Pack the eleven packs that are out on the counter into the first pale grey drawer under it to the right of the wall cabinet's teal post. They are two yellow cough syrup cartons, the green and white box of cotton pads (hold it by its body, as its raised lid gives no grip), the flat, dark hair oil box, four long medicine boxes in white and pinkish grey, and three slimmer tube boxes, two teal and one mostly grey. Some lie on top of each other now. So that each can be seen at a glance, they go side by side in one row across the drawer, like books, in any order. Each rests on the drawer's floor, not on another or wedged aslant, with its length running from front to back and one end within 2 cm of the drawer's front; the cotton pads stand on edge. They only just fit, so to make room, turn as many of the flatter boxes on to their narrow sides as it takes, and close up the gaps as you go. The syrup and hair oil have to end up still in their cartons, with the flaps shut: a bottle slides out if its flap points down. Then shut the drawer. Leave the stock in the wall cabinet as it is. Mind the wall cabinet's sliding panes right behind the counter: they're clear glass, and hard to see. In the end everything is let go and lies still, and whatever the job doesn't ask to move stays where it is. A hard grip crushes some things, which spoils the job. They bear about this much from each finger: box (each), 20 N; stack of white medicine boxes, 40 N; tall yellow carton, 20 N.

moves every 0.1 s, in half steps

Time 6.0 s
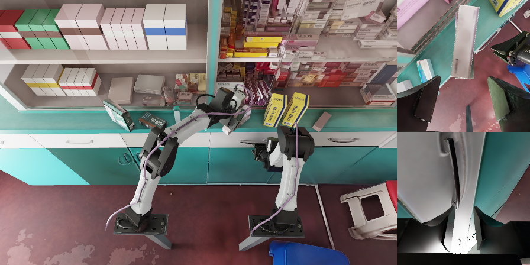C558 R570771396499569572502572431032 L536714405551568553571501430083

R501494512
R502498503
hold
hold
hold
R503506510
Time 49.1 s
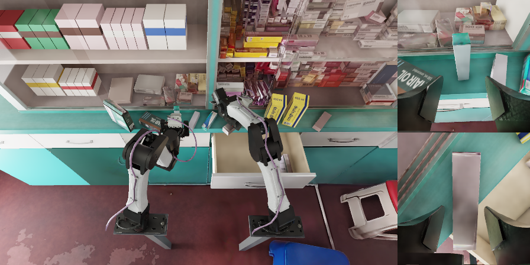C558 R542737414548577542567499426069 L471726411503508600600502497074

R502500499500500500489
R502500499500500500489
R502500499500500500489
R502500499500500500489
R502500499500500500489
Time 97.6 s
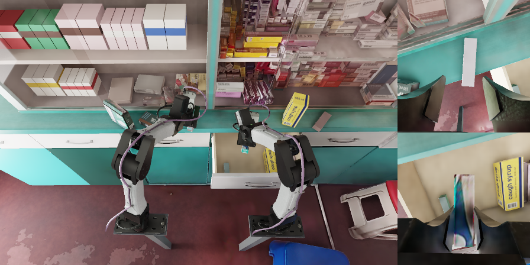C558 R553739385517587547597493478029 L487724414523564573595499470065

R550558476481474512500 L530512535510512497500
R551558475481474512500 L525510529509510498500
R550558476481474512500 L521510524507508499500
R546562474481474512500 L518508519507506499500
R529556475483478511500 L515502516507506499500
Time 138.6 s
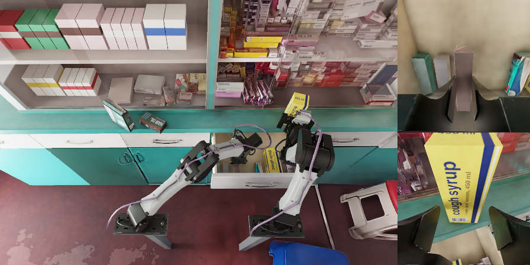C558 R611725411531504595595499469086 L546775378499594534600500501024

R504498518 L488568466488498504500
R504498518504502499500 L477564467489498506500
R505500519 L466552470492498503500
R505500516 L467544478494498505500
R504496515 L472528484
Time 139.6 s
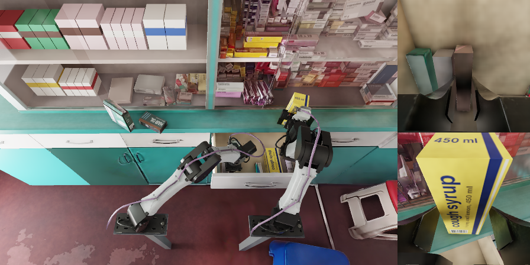C558 R612725417531502595595499469086 L540785372497596529600503501024

R503500508 L480506498
R502502506 L480504498
R501504504 L480504498
R501504502 L480504498
R501504502 L480504498
R501504502 L480504498
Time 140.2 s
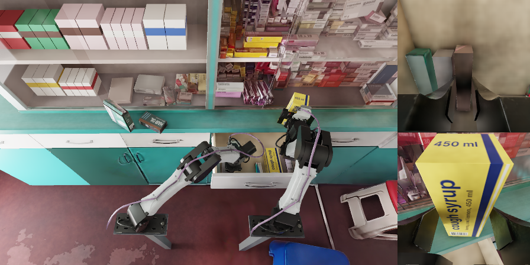C558 R613724417531501595595499469086 L540785372498595530600502501024

L480504498
L480504498
L483504498
L486504498
L490502497
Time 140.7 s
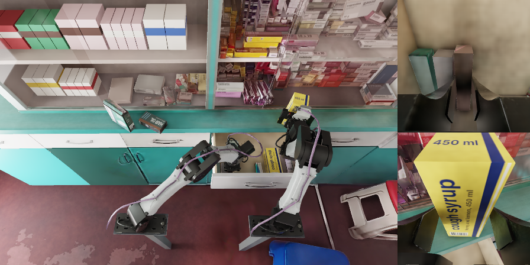C558 R613724418531501595595499469086 L539785372498596529600501501024

L490502497
L492502496
L493502498
L493502498
L493502498
R500500500502500499494 L493502498498500501514
R500500500502500499494 L495502497498500501511
R500500500502500499489 L499500498500500500507
R500494500503500500489
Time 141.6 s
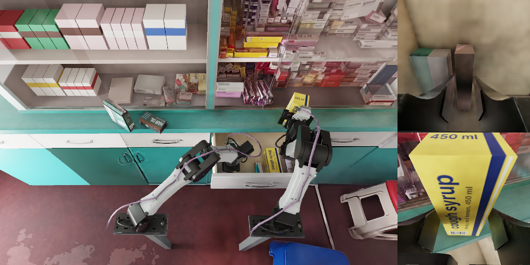C558 R613726418531502595595499469076 L538786372498596528600502501034

R500490500504500499489
R500492500504500499489
R500492500504500499489
R500492500504500499489
R500492500504500499494
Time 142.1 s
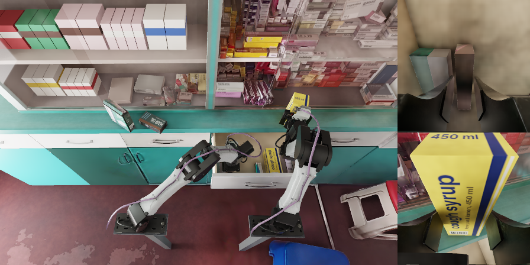C558 R613726418531502595595499469066 L538786372498596528600502501034

R500492500504500499494
R501460492510500497494 L507470502
R501426482518500494504 L514444502
R500396474525500493500 L508422501503498498500
R501364466531500491500 L504404502504498492500
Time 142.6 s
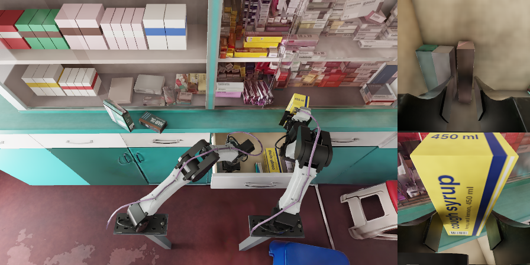C558 R612726415531503595595499469066 L537781371497596528600503501034

R502336468535498490500 L487390506506492482500
R505338481537498489500 L496418511508492481500
R504342492540498486500 L512448519508494481500
R498328491543496487500 L518442526512490470500
R495346491538496487500 L519462518509494475500
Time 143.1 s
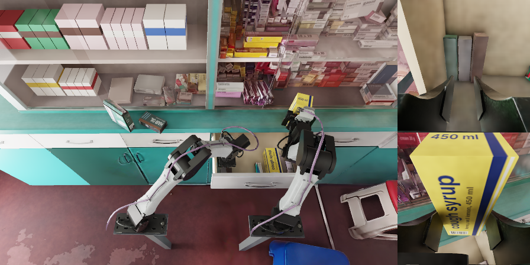C558 R613719412533502594594499467066 L529769370497596528600502504034

R495352491538496487500 L528462519509494475500
R488352494531494488500 L539438540516490472500
R480358491523494490500 L528424539516484472500
R471356490517492492500 L520404545518478471500
R475360491520492489500 L527412547519480472500
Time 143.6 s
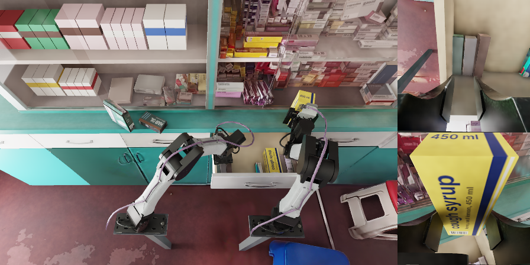C558 R612713410533506594595499467066 L526759373501595532599496510034

R465380492514490492500 L511420550521476478500
R457400491505488493500 L489436547520472487500
R449410490496488495500 L469438548519468492500
R459404494505488493500 L481446543517472492500
R463402491507490492500 L472446545518472494500
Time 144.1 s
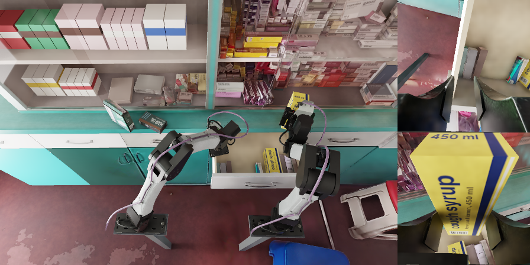C558 R606714406528522594596498472066 L519748379498592540597492523034

R466402489507490492500 L464450544520472497500
R462402484505490493500 L449448545522468498500
R467394493512490493500 L461454544520472497500
R467400493512490493500 L460452547520472497500
R467412490508490494500 L456452548522472498500
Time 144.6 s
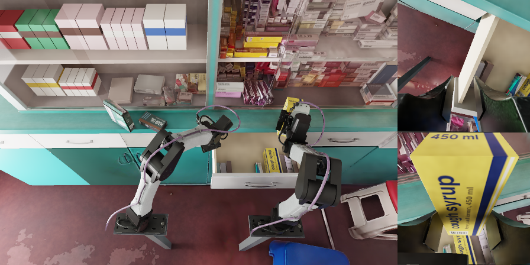C558 R600717400523537590597497476066 L507742384487588545593495536034

R462420487503488495500 L444450549521468501500
R469412494508490494500 L458456543519472498500
R469416496508490494500 L456454545522472498500
R469420496506490495500 L454454544522472498500
R463424496505490496500 L442450549523470500500
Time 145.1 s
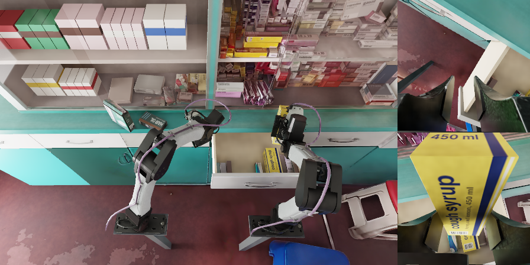C558 R593722392518553583598496481066 L494736390476584548587497550034

R471416502511492494500 L455454543522474498500
R472420504509492495500 L452454546523474500500
R473426501508494497500 L451454544524472501500
R469434499503492498500 L440452547524470501500
R474430503508494497500 L452456543521474501500
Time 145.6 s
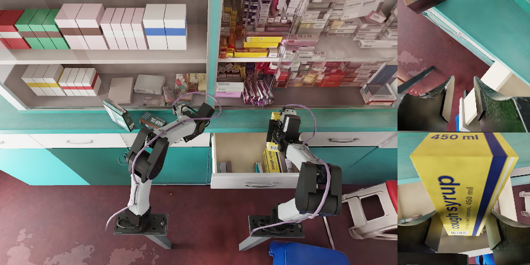C558 R587726387513565575599495487066 L481730395464579549578497562034

R474436503504494499500 L449452545523474500500
R473442501503494500500 L449448548524472501500
R469450499498494501500 L441442554527470502500
R472450504 L455442553527474499500
R472460500500496503500 L456438558530474499500
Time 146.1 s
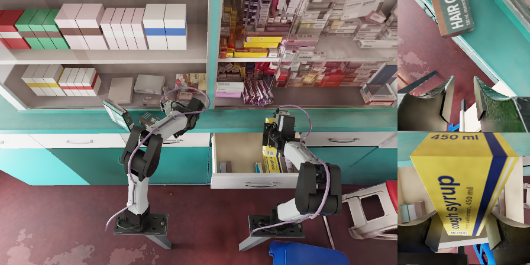C558 R582729382509573567600495492066 L467727399452575546568499573034

R471472495495496504500 L453436560531474501500
R465480492490496503500 L442434566534470501500
R472478500492498503500 L453442560531476501500
R465498494485496504500 L452460558530476502500
R460514485477494506500 L452474558528476503500
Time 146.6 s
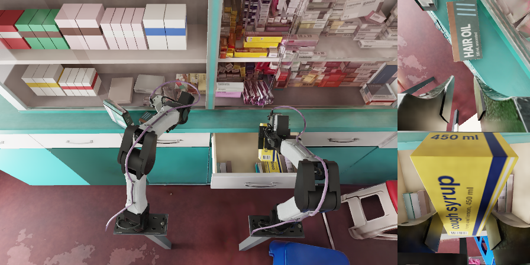C558 R577733378506582557600496496066 L454722403442569543558497581034

R464510487481494505500 L462480558527480502500
R461522490477494506500 L475496558523484500500
R459532494477494506500 L489512557520488499500
R460530501479494506500 L501520556517490499500
R461538503481494508500 L505528555516492498500
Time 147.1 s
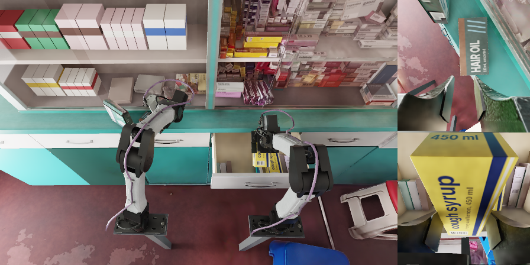C558 R572743376503590543600496500066 L447722405437566540552499585034

R464540506482496506500 L508528555516492498500
R466538512483498508500 L509524554516494498500
R470520511491498507500 L511516553518494496500
R473510511493498508500 L512512551519494495500
R474504515498498507500 L512508551519494495500
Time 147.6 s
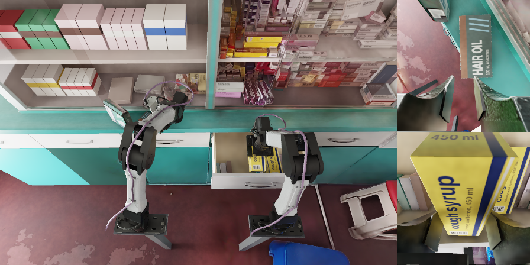C558 R569754375503595531600497501066 L446726405435567537551502586034

R474506518498498507500 L512510551519494495500
R474506513498498507500 L512510551519494495500
R476502509496498508500 L511512550518494496500
R478498507498500507500 L511510550519494495500
R477496510499500508500 L511510550519496495500
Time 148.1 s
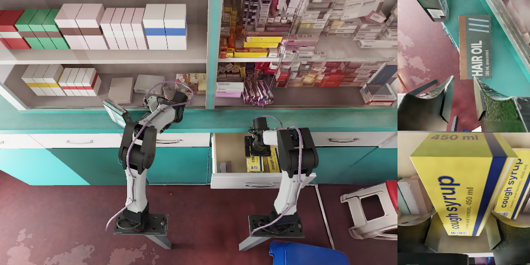C558 R567760377502596528600498501066 L446726406435567537551502586034

R477496510498498507500 L513510548518496496500
R478496507498498507500 L513510548518496496500
R479494506498498507500 L513512546518496496500
R480488503498498507500 L513510546518496496500
R481484502498498507500 L512508541516496498500
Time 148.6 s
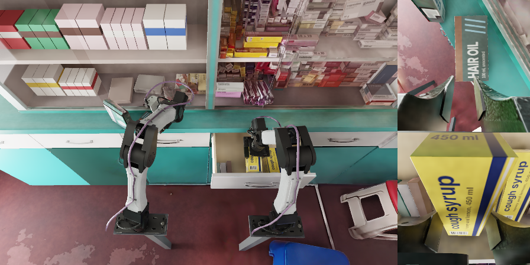C558 R566762378501596527600498501066 L446728408435566538550499586034

R482482504499498506500 L509500531513496497500
R481480502499498506500 L506494521510498497500
R483482501499498506500 L505494509506500498500
R484482500498498507500 L502498503
R491486495
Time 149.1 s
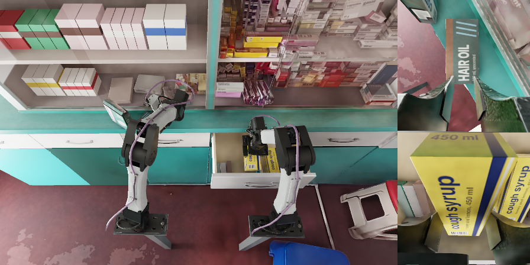C558 R564761379499596529600500502066 L447728412436565541549494587034

R498488491
R501490489
R501490492
R502490499
R502490503
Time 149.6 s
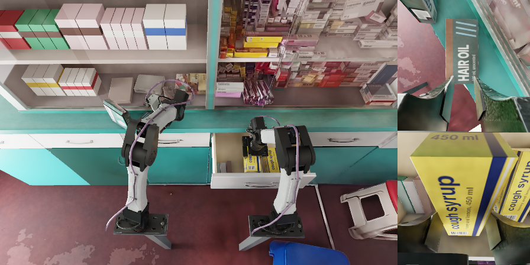C558 R564761377498597525600501502066 L447728412436564541549494587034

R501490507
R501490507
R501494504
hold
hold
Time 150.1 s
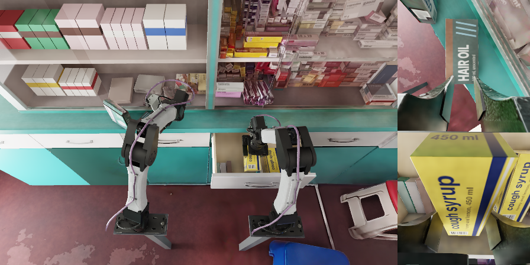C558 R564760378498596527600501502066 L447728412436564541549494587034

hold
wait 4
R499524488499500498506 L500502497498500501540
R497544477496500498500 L500506497498500501540
R497564467 L499508498498500501538
R495582455492500499500 L499510498498500501515
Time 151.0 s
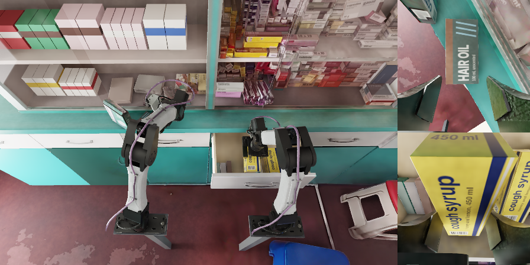C558 R564762377498596528600502502066 L447728412436564541549494587082

R495586455490500497500 L499514498496500501509
R497586457490500497500 L499516498
R503574462490500497500 L497522500
R508564465493500498500 L496526501494500502500
R524554469493500498500 L494536499491498502500
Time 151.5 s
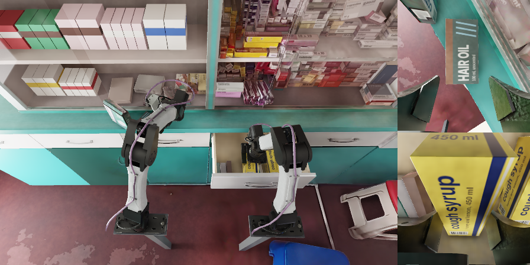C558 R564770372498597525600502502066 L447728412436565541549494587086

R534548466492498499500 L493544501490498503500
R532542467490498497500 L491540502491498502500
R534540466489496496500 L492534506494498502500
R530540464488494497500 L492526506
R529540462488494497500 L491528507496498501500
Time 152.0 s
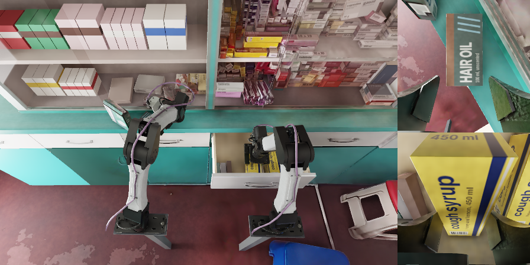C558 R568771372498597526600502500066 L447732411435565538549498587086

R530542461488494497500 L492530509494498502500
R525540460488494497500 L492526509
R518544465489494499500 L493524511
R515550468489494499500 L494520512
R516554469490494497500 L493522513498498501500
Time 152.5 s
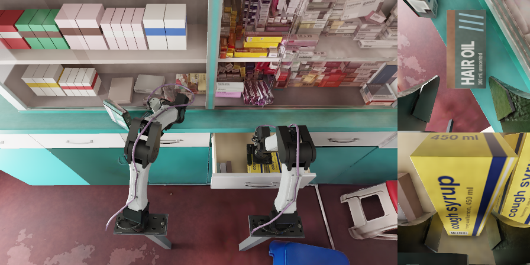C558 R571772372498597526600502500066 L446735411434566537549500587086

R515550468490494497500 L493522513
R512544470490496497500 L494518512
R511538469490496497500 L496512514
R508538468490496497500 L497508515
R510538467489496499500 L497508515
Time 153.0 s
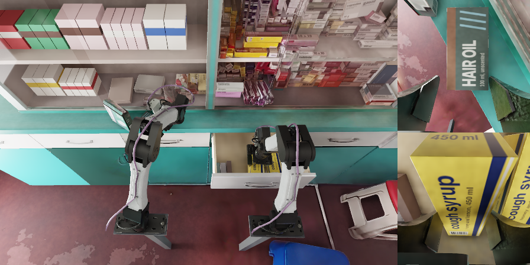C558 R571773372498597526600502500066 L446737411434566535548502588086

R510538467489496499500 L497508515
R508534468489496499500 L496508511
R507526467489498499500 L497506505
R504520466489498499500 L498502504
R503512472489500499500
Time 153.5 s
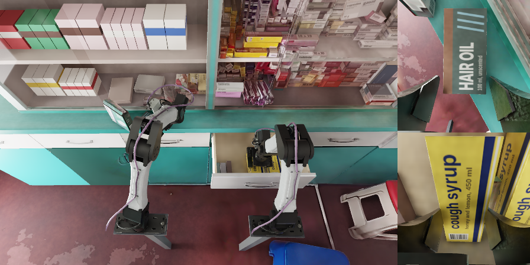C558 R572777371498597525600502502066 L445738412433566535548501588086

R501504482492500499500
R500502484493500498500
R500502484494500499500
R500502484494500499500
R500502484494500499500
R500502484494500499500
R500502484494500499500
R500502484494500499500
R500502484494500499500
R499502486494500499500
R499502486
R499502486
R499502486
R499502486
R500502487
R500502487
R500502487494500499514 L500500500499500498494
R500502487494500499514 L500500500499500498494
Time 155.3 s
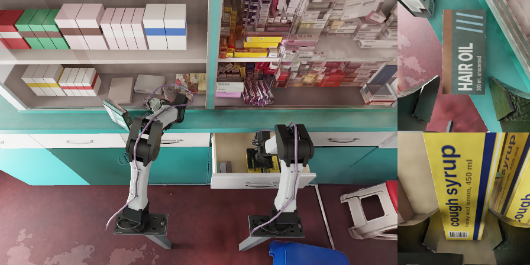C558 R572778366498598519600502502074 L445738413433565536548501588083

R500500500500500500511 L500500500500500500489
R498492550517500499500 L502500499499500498489
R498492562523500500500 L503500498497500500489
R500492561523500500500 L503500498499500498489
R500492558521502501500 L503502498500500500489
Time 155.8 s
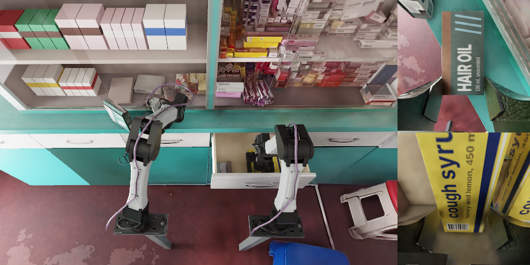C558 R572778362498599514600502502079 L445737413433565536548500588066

R500494548518500501500 L502502496497500500489
R500496538516500500500 L502502496497500500489
R499498524510500500500 L502502496499500498494
R500498513 L502502496500500500494
R501474507 L501482489498500501494
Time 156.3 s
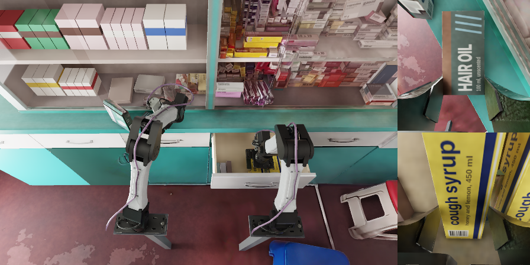C558 R572778368498598521600502502079 L445737413433565536548500588064

R501448502 L501460482499500498504
R501424502 L509440470
R501404502501500502500 L517422461500504497500
R507400499501500507500 L541412455507510492500
R510406490496500511500 L566406458514514486500
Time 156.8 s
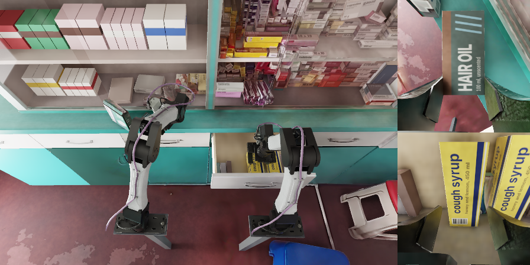C558 R573765372498596527600502502079 L447733409435567535550503587064

R512422480493500513500 L570416463518514484500
R511420479493498521500 L575436466518514484500
R508412481495496527500 L574454467518514481500
R507402487498494532500 L578460469518516481500
R502394493503494536500 L587456477523518477500
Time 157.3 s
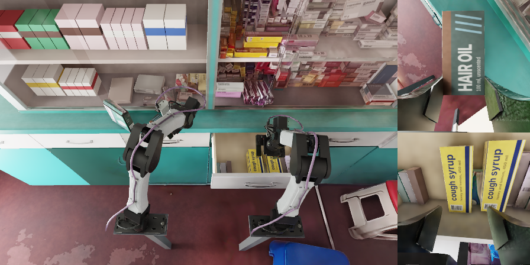C558 R578753374491595529600510500079 L460729402443570543559499581064

R497394492503492539500 L595450488529518472500
R492396486501490540500 L596448493530516471500
R484394487502490542500 L597448494532516470500
R480390485503490543500 L597450494531516468500
R476388486503490543500 L599450493531518468500
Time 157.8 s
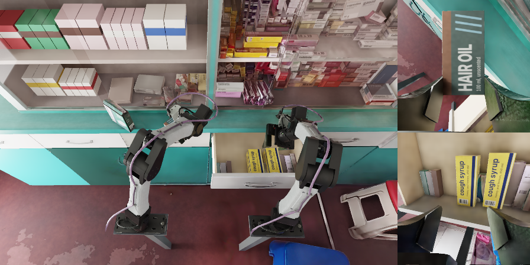C558 R582736378473590534596528501079 L477728397456572554569488572064

R470384488505492545500 L600448495531518468500
R466384489505492545500 L603446495531518465500
R462384487505492545500 L602444496531518465500
R449386490506492543500 L604442497530518464500
R438390493508494545500 L606440495531518462500
